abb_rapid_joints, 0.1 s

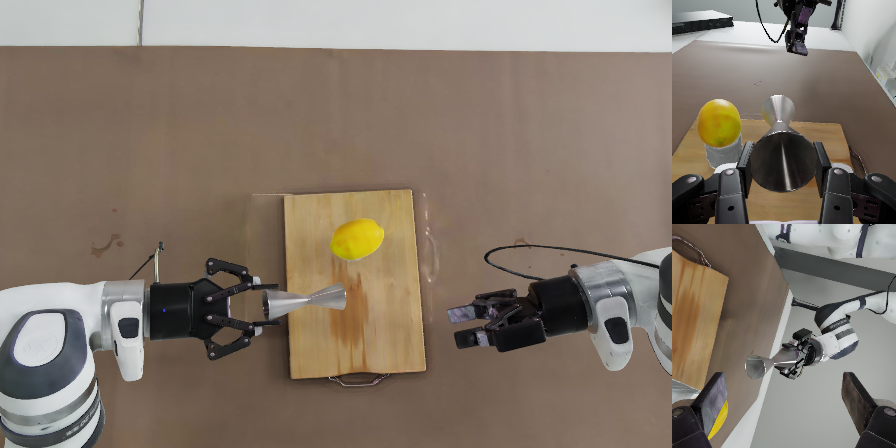R joints 12 -1 -13 -136 71 90 120, 411 -157 211, -22 95 -22, -28 16 95, 87. L joints 3 -6 -20 -142 -89 112 131, 442 94 177, 5 -94 -33, -100 -7 5, 47. Camera 462 12 856, 14 -2 -99, 0 -100 2
T_ROB_R: MoveAbsJ [11.7,-1.2,-13.0,-136.0,71.5,90.1,119.6], vmax, fine, tool0;
T_ROB_R: g_MoveTo 87.5;
T_ROB_L: MoveAbsJ [3.3,-6.0,-19.6,-142.2,-89.3,112.4,130.9], vmax, fine, tool0;
T_ROB_L: g_MoveTo 47.4;

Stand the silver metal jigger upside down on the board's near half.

T_ROB_R: MoveAbsJ [11.8,0.5,-13.0,-139.0,78.9,88.8,122.0], vmax, fine, tool0;
T_ROB_R: g_MoveTo 88.2;
T_ROB_L: MoveAbsJ [0.5,-7.3,-21.0,-146.2,-102.1,107.8,139.4], vmax, fine, tool0;
T_ROB_L: g_MoveTo 7.4;
